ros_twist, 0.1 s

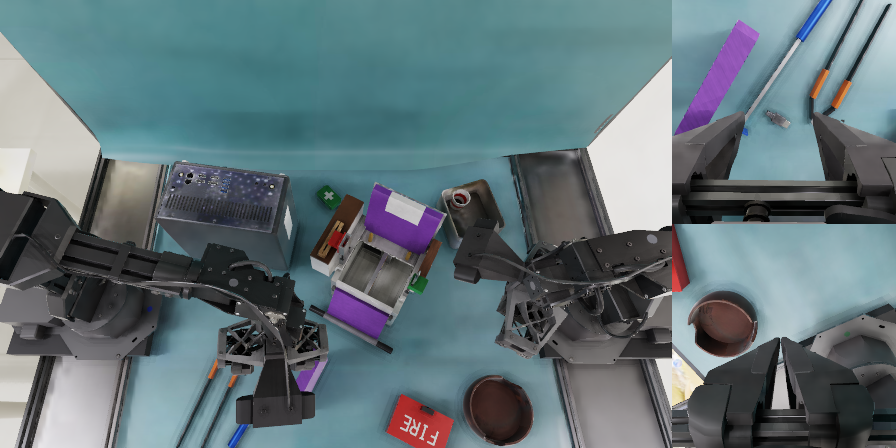R -49 -245 247, 0 1 -100, 89 -46 0, 0. L -125 118 186, -25 16 -95, -8 98 19, 53. Camera -189 14 860, 42 1 -91, 1 -100 0

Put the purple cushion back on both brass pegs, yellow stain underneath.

right_twist: {linear: {x: 0.000, y: 0.000, z: 0.000}, angular: {x: 0.00, y: 0.00, z: 0.00}}
right_gripper: {position: 0.000}
left_twist: {linear: {x: -0.011, y: -0.110, z: -0.017}, angular: {x: -0.39, y: -0.09, z: -1.25}}
left_gripper: {position: 0.051}
